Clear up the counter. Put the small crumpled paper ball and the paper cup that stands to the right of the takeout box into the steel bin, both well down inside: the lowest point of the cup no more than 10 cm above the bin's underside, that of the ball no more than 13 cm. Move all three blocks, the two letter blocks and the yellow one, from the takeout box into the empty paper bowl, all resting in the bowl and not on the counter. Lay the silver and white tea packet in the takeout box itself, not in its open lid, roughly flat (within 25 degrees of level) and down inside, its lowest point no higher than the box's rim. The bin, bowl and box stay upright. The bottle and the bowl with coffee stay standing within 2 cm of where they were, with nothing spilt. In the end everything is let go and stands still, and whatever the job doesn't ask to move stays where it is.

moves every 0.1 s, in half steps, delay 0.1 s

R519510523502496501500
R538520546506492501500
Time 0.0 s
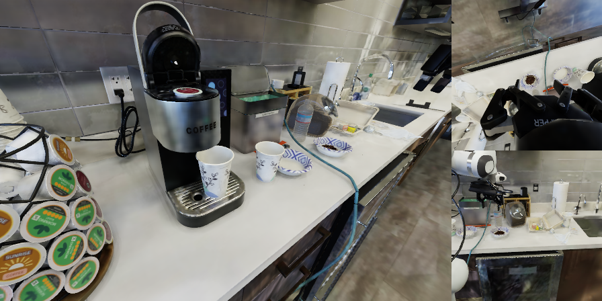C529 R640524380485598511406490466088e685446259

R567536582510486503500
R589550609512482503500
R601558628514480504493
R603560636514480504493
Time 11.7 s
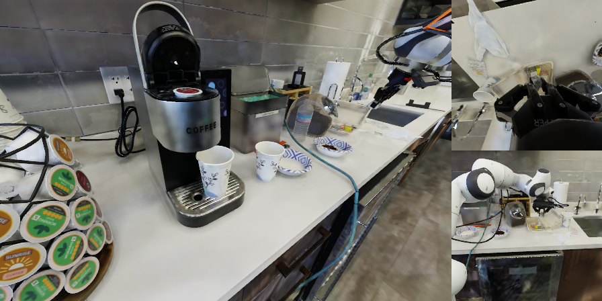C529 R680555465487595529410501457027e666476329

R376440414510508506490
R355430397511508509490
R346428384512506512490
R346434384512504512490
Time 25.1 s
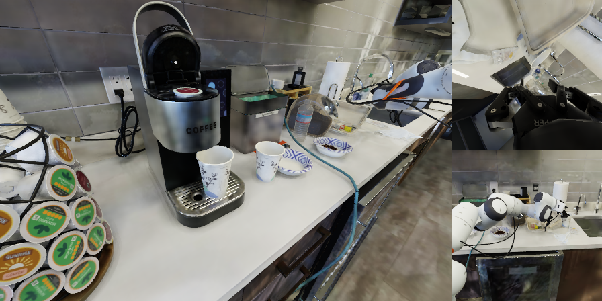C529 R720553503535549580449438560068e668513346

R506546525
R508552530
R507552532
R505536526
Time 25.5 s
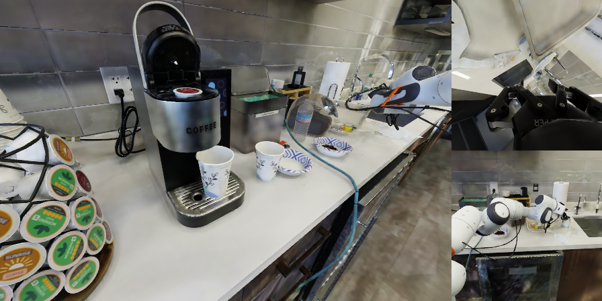C529 R720559505535550579450438561068e671519347

R502532524
R501526522
R500516519
R501514514
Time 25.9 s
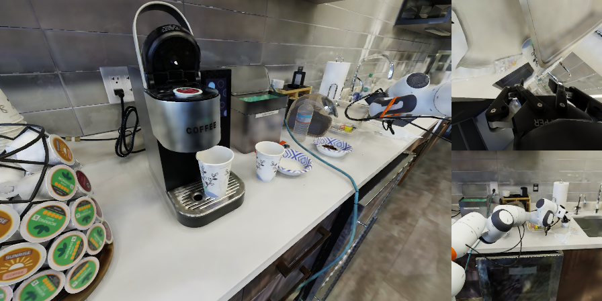C529 R721565508535550579450438561068e676527348

R502514513
R502510508
R503510507
R504510505
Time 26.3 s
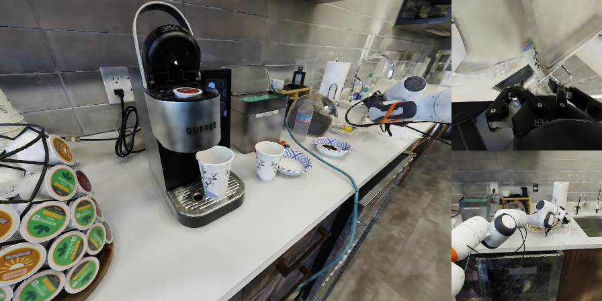C529 R720568509535550580450438560068e680532348

R504506505
R507506504
R507506504
R507504504
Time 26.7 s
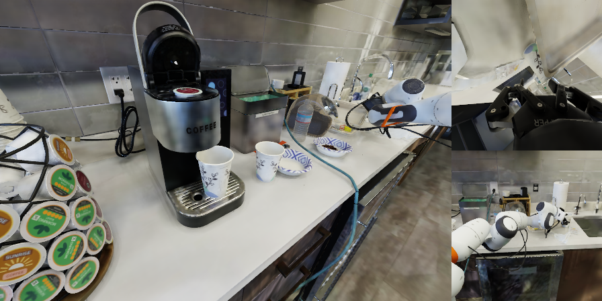C529 R720571510534549580450438560068e682535347

R506500501
R506500501e510502499
R504500500
R505498499
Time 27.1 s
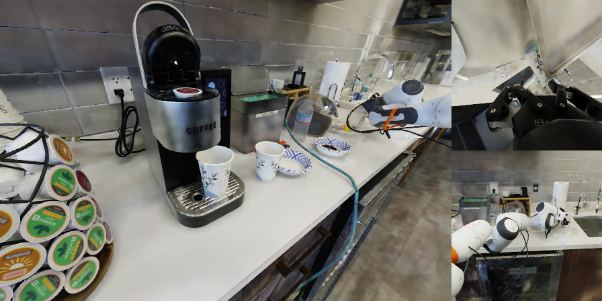C529 R720571510535549580449438560068e683536347

R505498499
R505498499e500496500
R505498499
R505498499
R505498499
R505498499
R505498499
R505498499
R505498499500500500486
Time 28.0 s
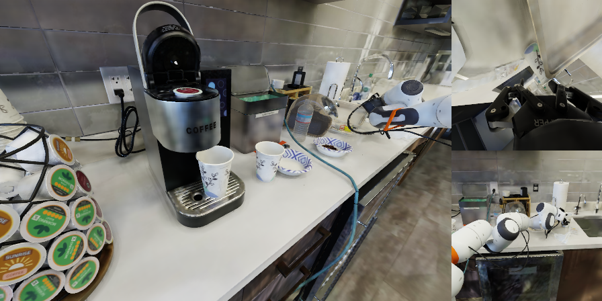C529 R720571510535549580449438560068e684537347

R504498500500500500486
R503500499500500500477
R501504498498500499487
R501506498498500499477
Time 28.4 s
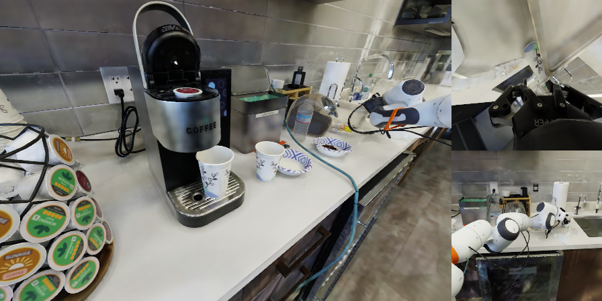C529 R721570510535548580449438559049e684536347

R499510497497500501485
R502510497497500501476
R502510497497500501483
R504508498497500501478
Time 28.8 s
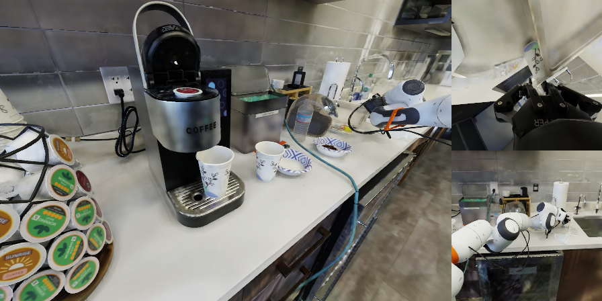C529 R722570510535548580449438559027e684536347

R507506497498500499483
R509506496498500499485
R512504496498500499491
R515504495498498499491
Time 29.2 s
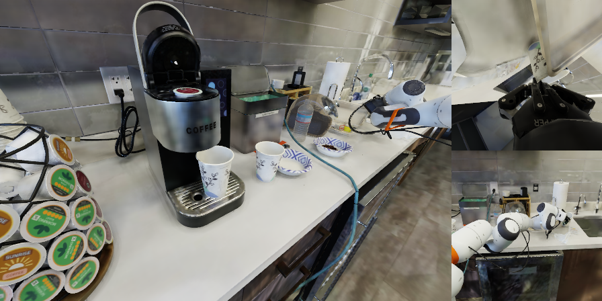C529 R723571510536548580450438560009e684536347

R517504494498498499491
R516494493
R514486492
R512470491
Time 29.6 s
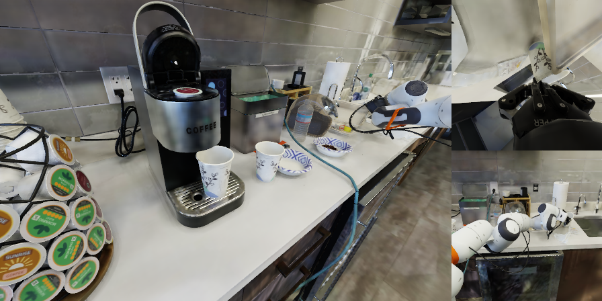C529 R725571509535548580449438560009e685536347

R509456489
R502438485497498501491e459404506
R497428482495498501491e457388502
R494418475490494501491
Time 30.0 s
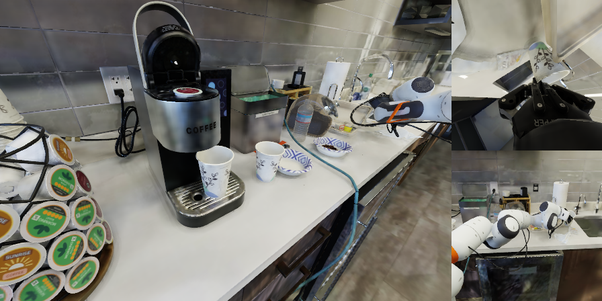C529 R728566508535548581448438559009e683530347

R491410469486492501491
R483406462482488499491
R477406456480486498491
R461414449478482498491
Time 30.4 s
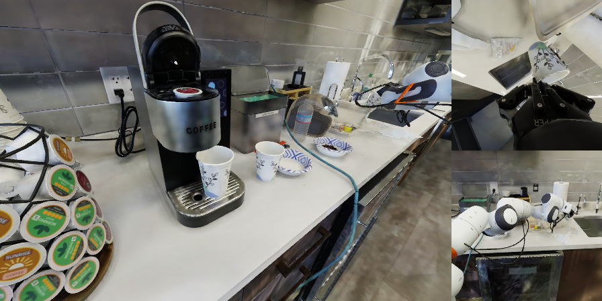C529 R729552507533550580446440559009e680516347

R445420444476480497491
R422430435474476496491
R403436428475474495491
R382444420475472495491
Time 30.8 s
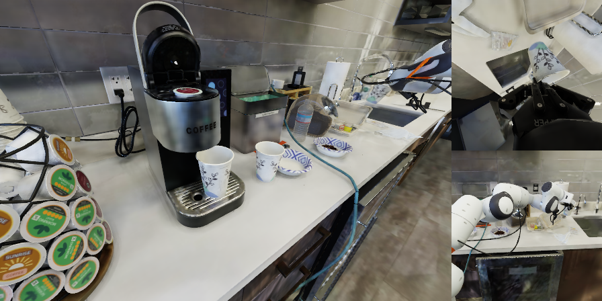C529 R724538502527555579439446558009e677500343

R369450412475468492491
R363454406475468492492
R361454401475466492491
R400470417480476495491
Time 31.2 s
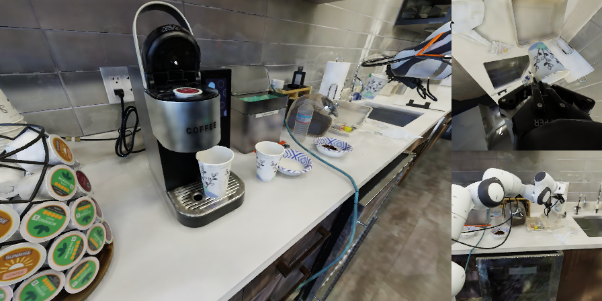C529 R707529495519560578429454553009e671484335

R439484435485484498492
R475500452489492498492
R494508466492496498491
R498510476492496498491
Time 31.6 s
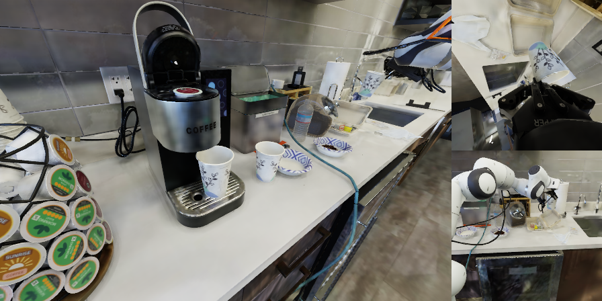C529 R698525489513564576425457550009e669475329

R495506481495496497491
R493500484
R492496486
R492494486
